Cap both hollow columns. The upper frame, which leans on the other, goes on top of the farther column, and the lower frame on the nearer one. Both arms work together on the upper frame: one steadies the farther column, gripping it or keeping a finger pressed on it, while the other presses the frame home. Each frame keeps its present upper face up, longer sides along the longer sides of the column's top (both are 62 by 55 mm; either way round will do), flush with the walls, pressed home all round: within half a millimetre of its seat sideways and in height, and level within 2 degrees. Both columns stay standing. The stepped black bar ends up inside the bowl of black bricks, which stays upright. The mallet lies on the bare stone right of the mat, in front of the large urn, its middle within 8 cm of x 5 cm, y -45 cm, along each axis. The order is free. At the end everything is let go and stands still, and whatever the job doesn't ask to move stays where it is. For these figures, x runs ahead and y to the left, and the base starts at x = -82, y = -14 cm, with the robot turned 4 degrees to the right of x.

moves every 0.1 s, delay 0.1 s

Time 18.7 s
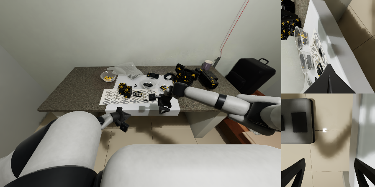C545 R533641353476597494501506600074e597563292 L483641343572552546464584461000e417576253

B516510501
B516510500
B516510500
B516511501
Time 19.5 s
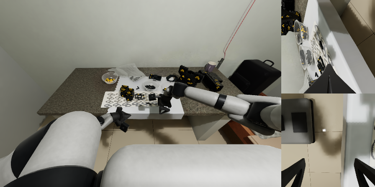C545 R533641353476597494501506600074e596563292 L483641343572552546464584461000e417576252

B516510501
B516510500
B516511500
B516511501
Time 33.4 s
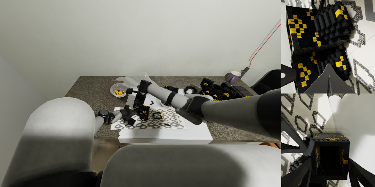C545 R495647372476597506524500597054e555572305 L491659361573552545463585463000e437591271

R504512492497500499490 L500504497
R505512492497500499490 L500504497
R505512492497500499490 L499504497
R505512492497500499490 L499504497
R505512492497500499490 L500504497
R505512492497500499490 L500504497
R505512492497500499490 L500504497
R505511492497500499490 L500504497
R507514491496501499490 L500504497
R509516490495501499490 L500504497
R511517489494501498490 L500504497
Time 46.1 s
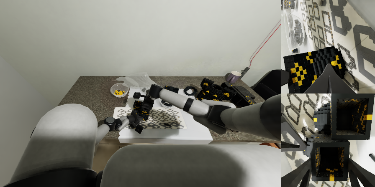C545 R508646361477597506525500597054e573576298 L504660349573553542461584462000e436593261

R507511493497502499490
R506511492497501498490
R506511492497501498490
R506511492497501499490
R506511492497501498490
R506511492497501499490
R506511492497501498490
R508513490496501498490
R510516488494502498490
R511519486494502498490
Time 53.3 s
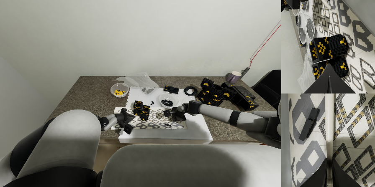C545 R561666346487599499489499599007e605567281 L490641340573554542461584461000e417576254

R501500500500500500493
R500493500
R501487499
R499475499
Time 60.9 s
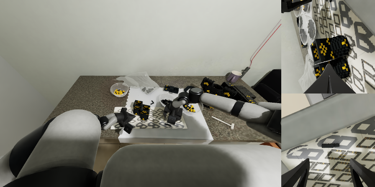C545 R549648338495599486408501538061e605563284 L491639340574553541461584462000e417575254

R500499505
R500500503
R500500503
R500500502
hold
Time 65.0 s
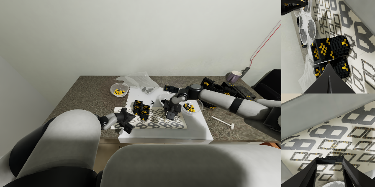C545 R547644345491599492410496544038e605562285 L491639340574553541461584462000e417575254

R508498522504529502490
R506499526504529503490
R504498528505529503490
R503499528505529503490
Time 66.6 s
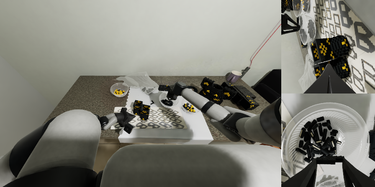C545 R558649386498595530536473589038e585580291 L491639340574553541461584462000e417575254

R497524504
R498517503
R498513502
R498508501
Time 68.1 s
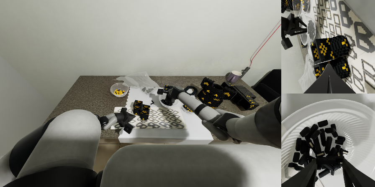C545 R557657388497595530536472589038e580582292 L491639340574553541461584462000e417575254

R498499499500500500514
R499497502
R500489503
R500481503
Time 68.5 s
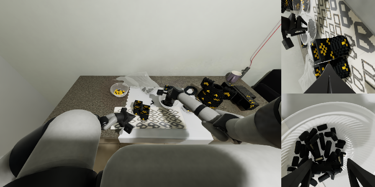C545 R556658387497595530536473589052e580582292 L491639340574553541461584462000e417575254

R501467503
R502457504
R506448498
R509446488
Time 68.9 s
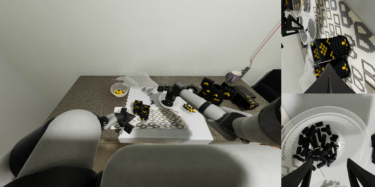C545 R556646386497595530536473589052e586579291 L491639340574553541461584462000e417575254

R513456479
R516466475
R513477479
R509485484
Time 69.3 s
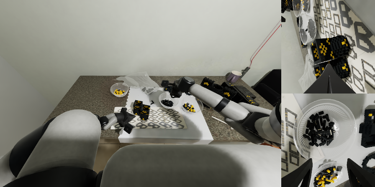C545 R560629379497595532536471589052e597573287 L491639340574553541461584462000e417575254

R504493491
R500496497
R499498499
R499498500
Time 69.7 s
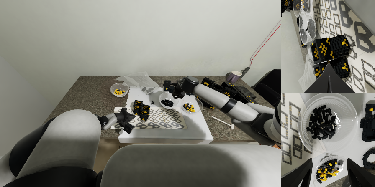C545 R562627376498595532536471589052e601571285 L491639340574553541461584462000e417575254

R498497500
R498497500
R499498500
hold
hold
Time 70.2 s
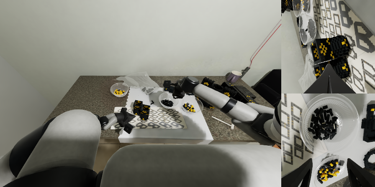C545 R562627375498595531536472589052e601571285 L491639340574553541461584462000e417575254

hold
hold
hold
hold
hold
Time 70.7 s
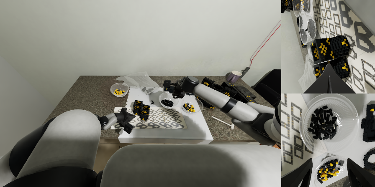C545 R562627375497595531536472589052e601570285 L491639340574553541461584462000e417575254

hold
hold
hold
hold
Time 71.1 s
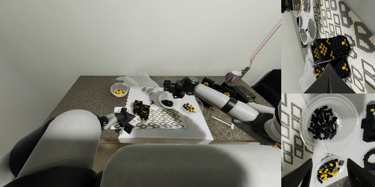C545 R562627375497595531536472589052e601570285 L491639340574553541461584462000e417575254

hold
hold
hold
hold
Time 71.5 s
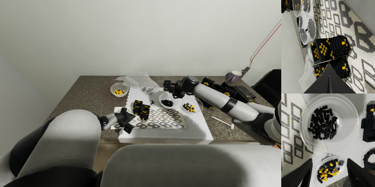C545 R562627375497595531536472589052e601570285 L491639340574553541461584462000e417575254

done
